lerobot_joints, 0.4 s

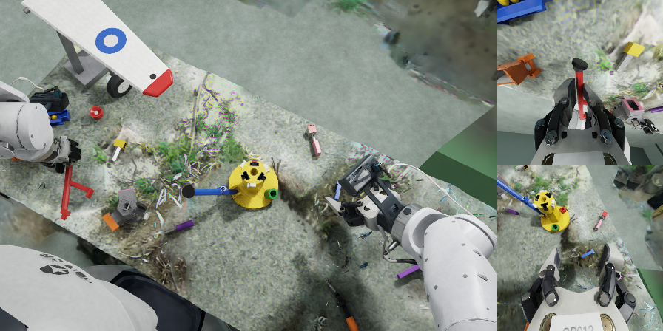R joints -154 45 106 -78 -18 -42 -28, 491 -245 120, 26 77 -58, 95 -32 -1, 74. L joints 152 44 -110 -125 -88 35 12, 294 288 45, 12 6 -99, 48 -88 1, 11. Camera 176 -213 956, 30 17 -94, 48 -88 0
{"right_j1.pos": -154.2, "right_j2.pos": 44.7, "right_j3.pos": 105.8, "right_j4.pos": -77.6, "right_j5.pos": -18.3, "right_j6.pos": -42.3, "right_j7.pos": -28.4, "right_grip.pos": 59, "left_j1.pos": 152.3, "left_j2.pos": 43.8, "left_j3.pos": -110.1, "left_j4.pos": -124.7, "left_j5.pos": -88.2, "left_j6.pos": 35.5, "left_j7.pos": 11.6, "left_grip.pos": 9}

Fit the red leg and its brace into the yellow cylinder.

{"right_j1.pos": -154.2, "right_j2.pos": 44.7, "right_j3.pos": 105.8, "right_j4.pos": -77.6, "right_j5.pos": -18.3, "right_j6.pos": -42.3, "right_j7.pos": -28.4, "right_grip.pos": 59, "left_j1.pos": 147.3, "left_j2.pos": 41.2, "left_j3.pos": -106.5, "left_j4.pos": -125.3, "left_j5.pos": -82.3, "left_j6.pos": 34.5, "left_j7.pos": 5.1, "left_grip.pos": 0}
